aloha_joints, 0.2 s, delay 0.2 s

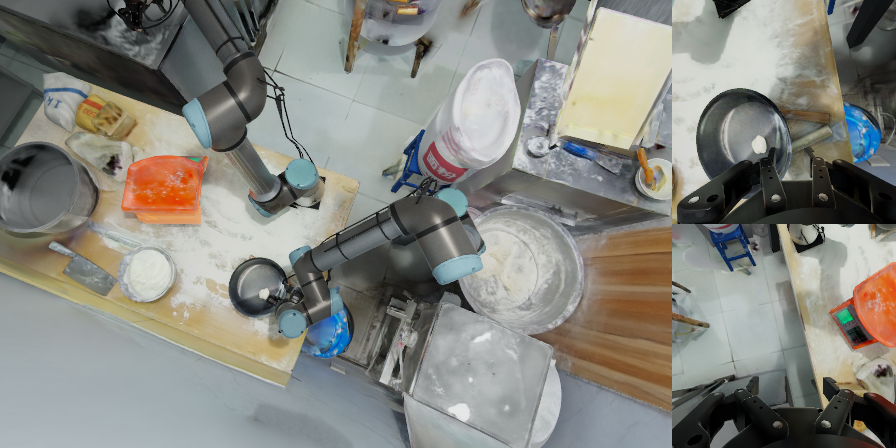R joints -44 -71 52 -70 -90 -21, -326 -801 439, 0 0 -100, 92 -39 0, 88. L joints 36 -62 89 -126 -102 -37, 468 -241 135, -7 -24 -97, 30 92 -25, 43. Camera 350 -71 1379, -16 -3 -99, -20 98 0
[0.634, -1.083, 1.555, -2.199, -1.778, -0.645, 0.49, -0.763, -1.237, 0.900, -1.230, -1.575, -0.358, 1.00]

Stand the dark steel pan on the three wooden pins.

[0.637, -1.086, 1.549, -2.192, -1.779, -0.642, 0.49, -0.763, -1.237, 0.900, -1.230, -1.575, -0.358, 1.00]
